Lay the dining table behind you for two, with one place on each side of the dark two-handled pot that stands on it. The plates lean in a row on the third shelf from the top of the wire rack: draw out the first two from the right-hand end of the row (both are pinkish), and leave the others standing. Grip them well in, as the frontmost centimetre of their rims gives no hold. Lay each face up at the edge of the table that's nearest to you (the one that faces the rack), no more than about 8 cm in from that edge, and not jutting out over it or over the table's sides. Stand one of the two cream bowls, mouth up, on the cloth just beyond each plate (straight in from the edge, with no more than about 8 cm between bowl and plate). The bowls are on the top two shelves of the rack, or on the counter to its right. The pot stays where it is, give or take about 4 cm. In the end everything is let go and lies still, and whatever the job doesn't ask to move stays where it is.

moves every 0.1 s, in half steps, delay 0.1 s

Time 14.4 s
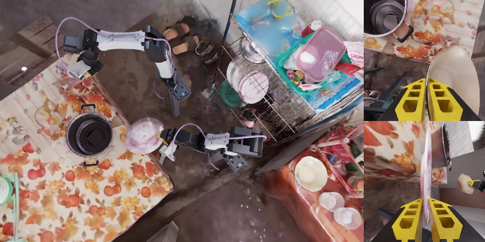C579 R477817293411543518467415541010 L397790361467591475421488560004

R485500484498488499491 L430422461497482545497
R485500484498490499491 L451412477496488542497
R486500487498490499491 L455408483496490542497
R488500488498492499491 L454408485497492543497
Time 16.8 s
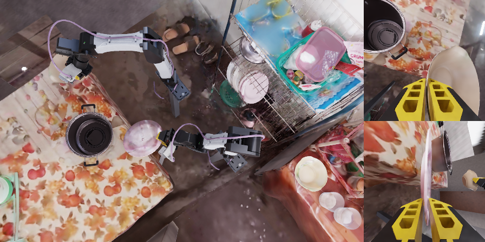C579 R475817291411543512465415540010 L386781355453583470419473552004

hold
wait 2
R503502495503498499491 L478500494502498505497
R502504490505494498491 L457502489501496512497
R505504471511482501491 L434514471502490514497
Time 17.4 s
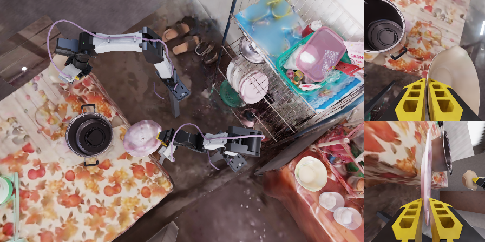C579 R475817291411543512465415540010 L385781355452583470419472552004

R506506454516472503491 L422526455502486514497
R506506430520458505491 L401540429503480517497
R507510410521448503491 L385550415504478520497
R494498391523438508491 L387558407505478522497
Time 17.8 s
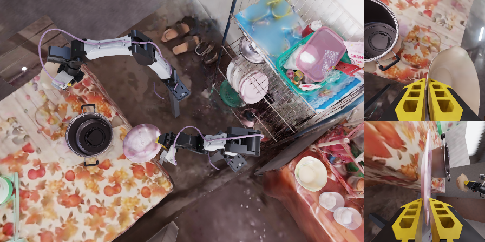C579 R474816285409540504463412529010 L373788347452581467417469547004

R479486380524432516491 L397560410504478520497
R467492372524430520491 L390562411503482526497
R456492369523428526491 L371560408501486531497
R444500379523436531491 L364564414499490535497
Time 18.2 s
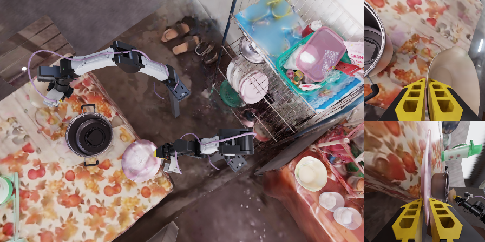C579 R470819265411538475460408505010 L355802330450577461414463536004

R440508392522442533491 L366568419498492537497
R446514422520456529491 L380564435498496537497
R455514446516468527491 L390558448499500535497
R470516466510480520491 L414548466501502527497
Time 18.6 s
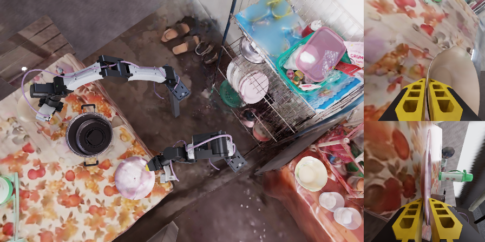C579 R461824253415533459469405489010 L339816319444571458417455533004

R479524475507486514491 L432542479501502521497
R487530481505490509491 L455542488504502511497
R488532483502492505491 L464546492505502504497
R493528486501494503491 L474546494
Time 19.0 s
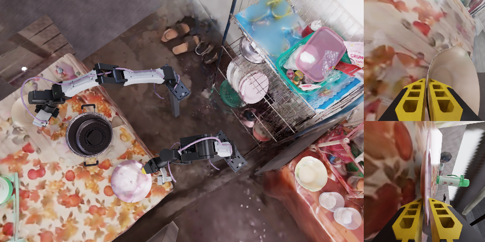C579 R457829251415529456475404484010 L329824315439566457421448533004

R499522488501494503491 L486554496504502495497
R507518490501494498491 L501558498504502491497
R511516492501494494491 L506560501505502489497
R511514492503496488514 L513560501505502489520
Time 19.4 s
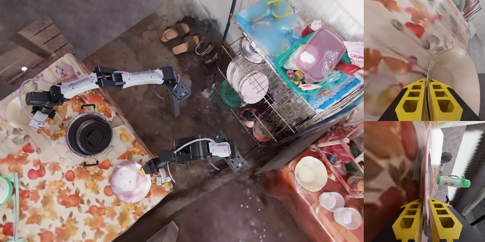C579 R456832250415529456476404484010 L324824314435563457424444533004

R511516492506496483500 L513560501506502487520
R512518493512496475508 L513532501503502493527
R513516495515496467500 L511496501501502498512
R521522499518498462504 L504464500499502506506
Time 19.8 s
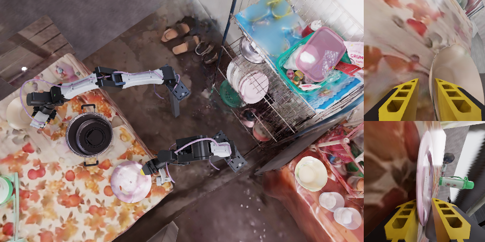C579 R455832250417533455472406481021 L325827315437565457423446533030

R531534504520500458505 L496424500497502516500
R551532518515500467500 L502398505498502519500
R567524527511500481500 L513388510496502518500
R582530536508500484500 L528392520498502514500
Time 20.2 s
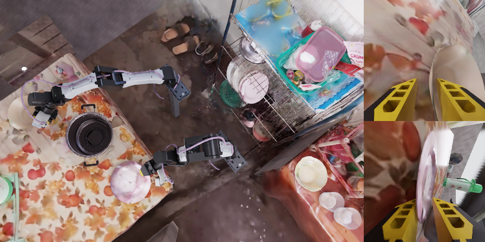C579 R457831250420543458464410476025 L327826315437564457423446533033

R590542540505498480500 L536398528499502513500
R588518539503498484500 L534412527499502511500
R589490535501496487500 L528422524499500511500
R576472522500494491500 L517466521501500503500
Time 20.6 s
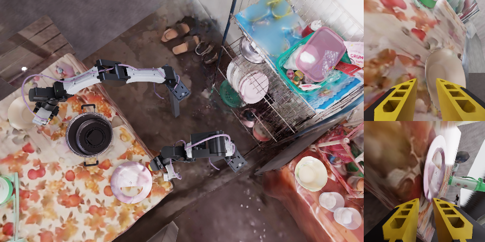C579 R469832258422549461459413474025 L333814317435563457424444533033

R562474514500492491500 L512506517503500495500
R549504503501492485500 L509516513503500493500
R547532498499492479500 L509516509503500495500
R544544496499494478500 L507512508
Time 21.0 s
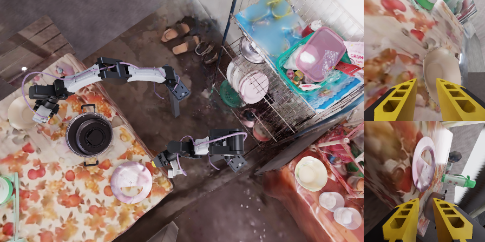C579 R471823260419544461465410474025 L334813318435563458424444534033

R539544496499496478500 L507510508
R537540497499496479500 L507512508
R535538496500496482500 L507510508
R530532497499496484500 L506510507
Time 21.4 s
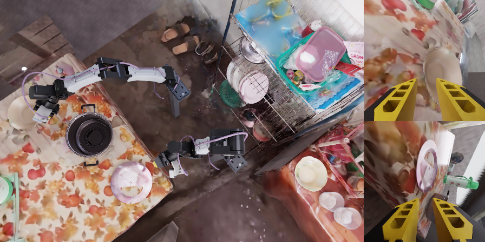C579 R473825260421547460461412473025 L334813318436564458423445533033

R521520499499498488500 L504504506
R509508500501498494500 L502498505
L501496503
L500490500
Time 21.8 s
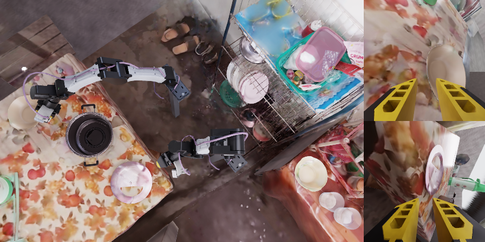C579 R477829260425552458456415473025 L335816319437565458422446533033

R498496499 L499486497
R497496501 L499488497
R496496500 L499488497
R496498500 L499488497
R498498499 L499488497
L499488497
R497498501 L499488497
L498488499
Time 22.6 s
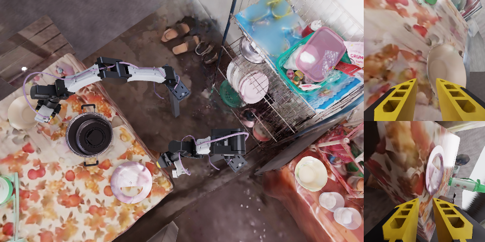C579 R477829260425552458456415472025 L335816319437565458423446533033

L498490499
L498494499
hold
hold
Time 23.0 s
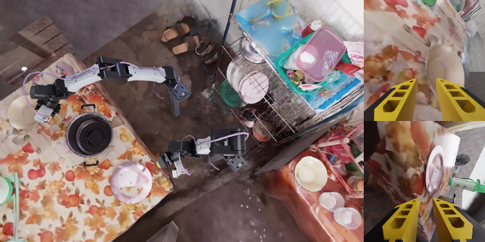C579 R477829260425552458456415472025 L335815319436565458423446533033

hold
R501504507498504499500 L514490509502500496500
R504510515498506495500 L526482519503500495500
R515528543492518483500 L555496548505498485500
R528546566489526473500 L577520576507498475500
R552568595479540459500 L603548610509498467500
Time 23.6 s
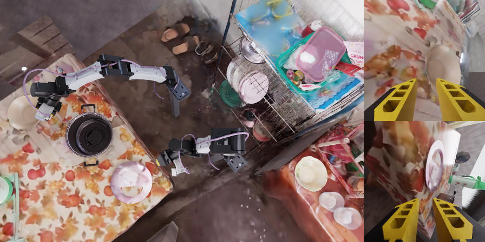C579 R476829264423552462454414475025 L339811322438566458422446532033

R572586609474548448500 L622568630509500462500
R593596621465560444500 L641576637508500460500
R604596622458566443500 L647572633504500462500
R617590617450574446500 L649568625501502465500
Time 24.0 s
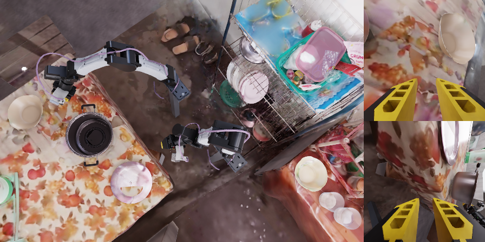C579 R483837286424562480436423500025 L357817344448577462415459533033

R623582609446578450500 L652568618497504468500
R631574597443582458500 L646572608497508470500
R635568588442586464500 L639572599495508473500
R641560577440592472505 L627572588495510478500
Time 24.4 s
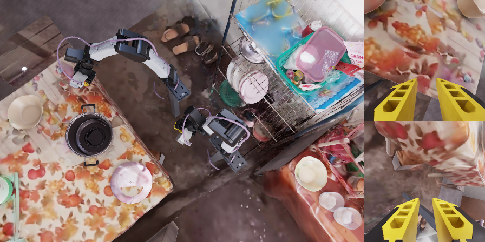C579 R501847310433574499434441546025 L379824365456583466413470540033

R644552570440598478505 L616570583495512482500
R643544554442598488500 L618576587494518484495
R640540537443596493500 L626582590493522486495
R633538514443594500500 L650596586489530477495
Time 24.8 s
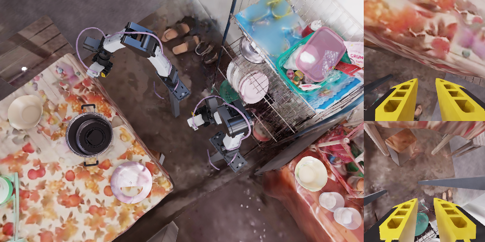C579 R524853327444581516468460586029 L398834382459586469416478550030

R626534500445594505500 L667606576484534468500
R620532484445596509500 L673606564482538467500
R616530470447598515500 L676602558482542472500
R606528457449600518505 L681604547481548474500
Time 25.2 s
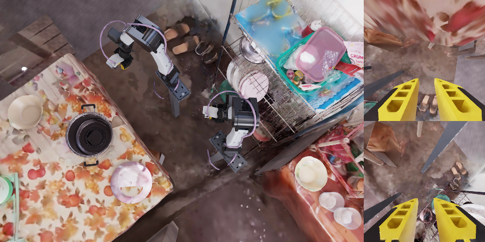C579 R547857332454585528519479596029 L423847398462589474429490570028

R600526447450600521505 L684604540481554474500
R589524438453600524500 L690602527481562474500
R581524426453602529500 L692598519484568473500
R573524419459602531500 L696592506486576474495
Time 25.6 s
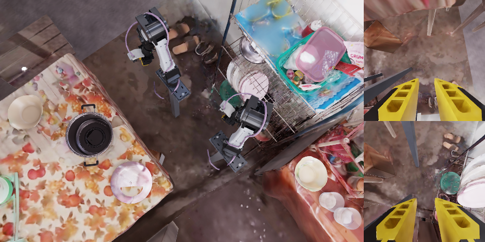C579 R568859331465586538568495573034 L451860409461591482459500591028

R568522417461604532500 L698588493486582474495
R562520419467604533500 L697582475488588474500
R562516421473604534500 L694578463488592474500
R563514421478606532500 L688572447490596475500
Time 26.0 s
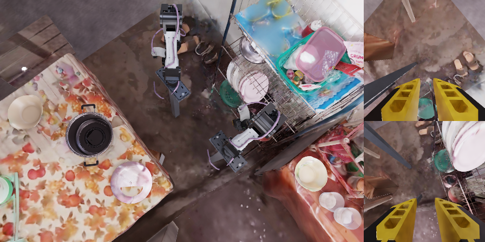C579 R587861321481587545598512517034 L487873413466594502519505598023

R565514422484606530500 L684568438491598476500
R570510420492606527500 L680564423495598473500
R574510418495606524500 L674560416497598474500
R583506413501606521500 L667556404499594473500
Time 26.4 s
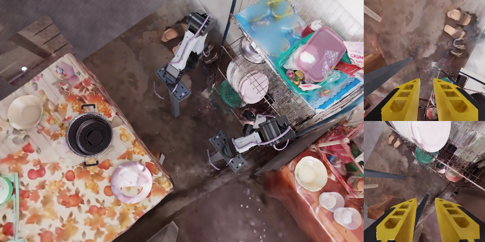C579 R601862311498588548592520467034 L516880408483597519567497574023

R588502411506606516500 L661554401502590472500
R595498397511610514500 L652548397506582472500
R595496388515614511500 L639544397509576471500
R592492375521612508500 L637538392513572467500
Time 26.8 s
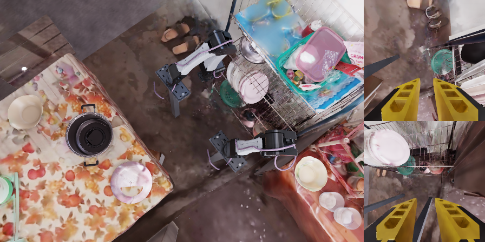C579 R618861294524586545558524422034 L548886394514595527593478530023

R588490373524608505500 L637538392520570463500
R587486366529602500500 L636532394528566458500
R587484366531598495500 L633526397536564455500
R583482365534590489500 L604522419546554462500
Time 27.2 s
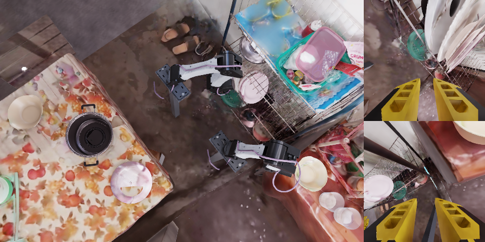C579 R635858271549582530507531405034 L575890375547585523588454489023

R578484367533584487500 L581522441556544469500
R570484374532572484500 L545526479556528480500
R564486382530564483500 L518530508552516487500
R546490411528550487500 L498536532537504495500
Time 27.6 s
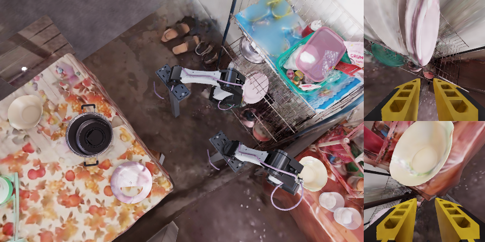C579 R647855247566574514470543415034 L594890362570566525570442459023

R531494433527540490500 L490540544527496499500
R517498464522526495500 L485538542517494506500
R509504480518516500500 L480536537512494508500
R503508495513508501500 L470536530508496511500
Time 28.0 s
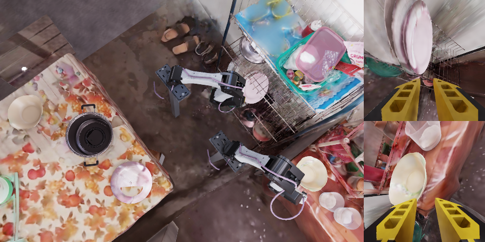C579 R653852235573568506456553428034 L599890366574558533566442453023

R499512502510504502500 L466540521507498512500
R495516506509502504500 L463542518507498514500
R493516506507502503500 L461542517507498514500
R493516506507502503500 L461542517507498514500
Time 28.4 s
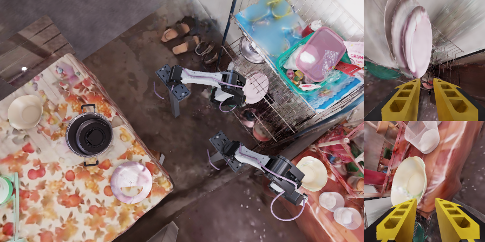C579 R654852234573568506456555429034 L600890366575557534566441453023

R493516506507502503500 L459544516506500516500
R496512505 L465538514505500513500
R498506504 L475524510504500511500
R500502500 L487512505502500505500
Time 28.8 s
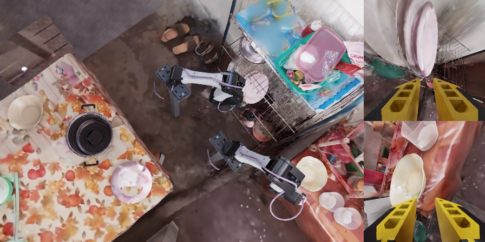C579 R653853235572569508454556431034 L596894368572560535569445452023

L493504501
L493504501
L493504501
L496502500
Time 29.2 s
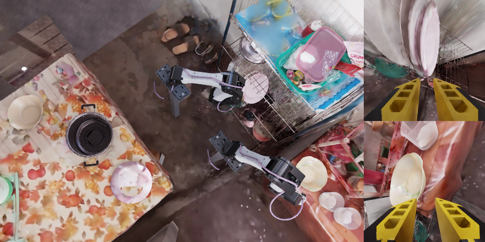C579 R653854235572569508454556431034 L595894368571561536570447452023

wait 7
R504500500 L504500506
R507502499 L509498513498496499500
R514504498 L515496525497492496500
R519506498501498503500 L523494535496490494500
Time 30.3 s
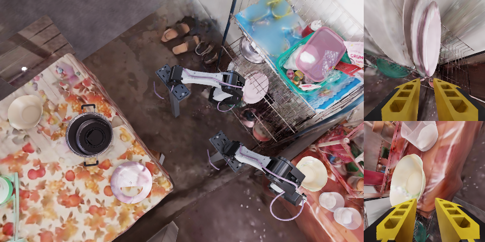C579 R654854234573568508454556431034 L595895370570561536570447453023

R525510498 L529492538495490491500
R527514499 L530490539495490491500
R523520507 L528490535495490491500
R521522508500500504500 L528490531495492491500
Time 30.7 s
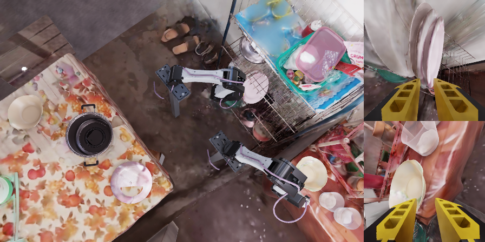C579 R658854232573568508455557431034 L597894377569559541572445458023

R519520507 L529490523495494491500
R523518502 L532490517496496489500
R525516498497502501500 L537490506496498489500
R528516498 L540490499497500488500
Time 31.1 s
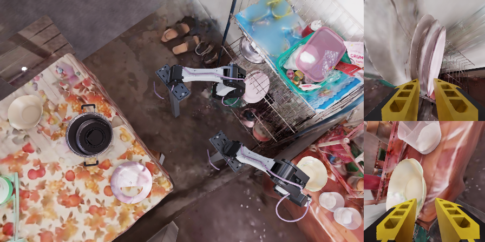C579 R661857233572568509455557431034 L600893381569558544573443461023

R528516498 L545490494497502488500
R528516498496502500500 L545490493495502487500
R528514498 L545488493495502487500
R525514498 L541488493497502488500
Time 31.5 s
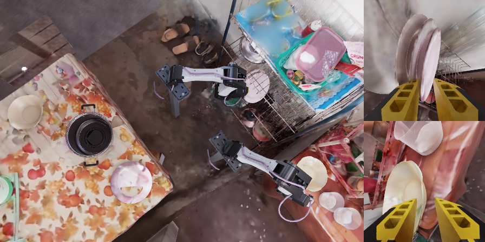C579 R665860232572568509455557431034 L606892381572554544569439462023

R519510498 L537490493496502489500
R516508499 L533490491496502489500
R508502502 L526490492497504492500
R504500502 L520490494497504492500
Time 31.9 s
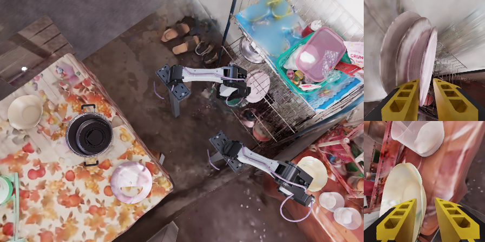C579 R667862232573568509455557431034 L609892380573552544568437462023

R503500504497502501466 L517492492496504494477
R501500503497502501466 L517492492496502494477
R501500503497502501487 L519490493496502494491
R503498504 L519490493496502494493
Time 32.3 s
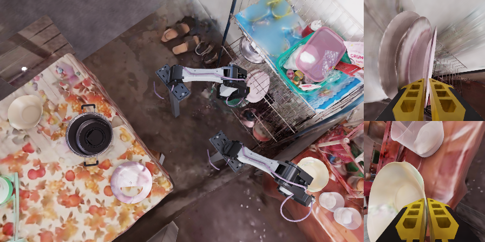C579 R667862232572568509455557431004 L609892380573552544568437462007

R503498504 L517490492496502494493
R502498505 L517490492496502494493
L515490492496504494493
L514490493496504494493
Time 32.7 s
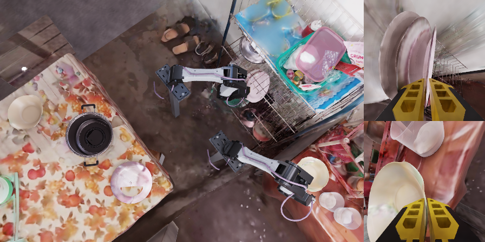C579 R668862232572569508454556431004 L609892381573552545568438462007

L512490493496502494493
R501496498 L512490493496502494494
R501496498 L512490493496502494494
R501496498 L511492494496502494494
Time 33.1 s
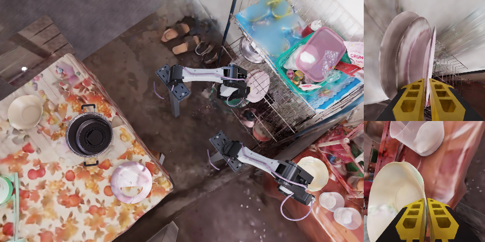C579 R668862233572569508454556431004 L609892381573552545568438462007

R501496498 L511492494496502494494
R501496498 L510492493496502494494
R501496498 L509492495496502494494
R501496498 L506492496
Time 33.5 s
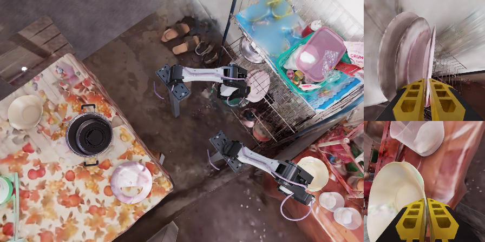C579 R668862233572569508454556431004 L610892381573552544568437462007

L506492496
L504494495
L492502503
L479510512509496509494
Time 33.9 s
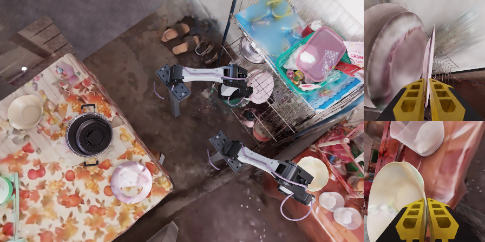C579 R668862233572569508454556431004 L613890379578549539562431464007

L478512514508494511494
L478512514508494511494
L482510514509494509494
L486508511507496508494
